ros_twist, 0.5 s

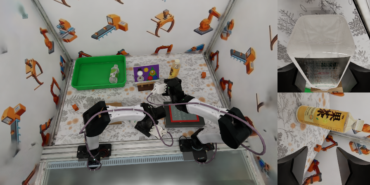R 356 -212 156, 91 1 -42, 42 -10 90, 57. L 129 12 38, 2 -2 -100, -80 61 -3, 55. Camera -193 27 950, 52 -1 -85, -5 -100 -2

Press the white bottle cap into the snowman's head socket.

right_twist: {linear: {x: -0.036, y: 0.090, z: 0.026}, angular: {x: 1.13, y: -0.17, z: -0.28}}
right_gripper: {position: 0.058}
left_twist: {linear: {x: -0.030, y: 0.102, z: 0.038}, angular: {x: -0.06, y: -0.23, z: -0.26}}
left_gripper: {position: 0.053}
